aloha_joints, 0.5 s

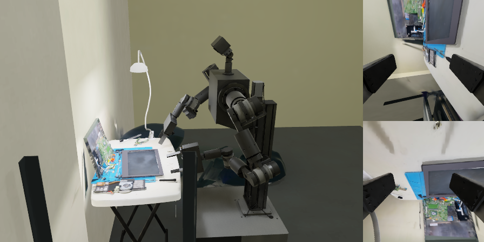R joints 146 -105 10 90 24 -108 87, 460 -67 81, 51 0 -86, 0 100 0, 86. L joints -62 -59 166 -122 98 78 -2, 409 284 91, 98 0 -21, -21 -1 -98, 86. Torso joints 503. Base. Head 0 46. Camera 459 1773 871, -7 -94 -34, -100 7 0
[-1.090, -1.035, 2.895, -2.129, 1.715, 1.361, -0.029, 1.00, 2.556, -1.828, 0.179, 1.577, 0.423, -1.886, 1.519, 1.00, 0.503, 0.000, 0.000, 0.000, 0.000, 0.797]

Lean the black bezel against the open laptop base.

[-1.091, -1.035, 2.896, -2.128, 1.714, 1.361, -0.029, 1.00, 2.556, -1.828, 0.179, 1.577, 0.423, -1.887, 1.519, 1.00, 0.502, 0.024, 0.001, 0.000, 0.000, 0.796]
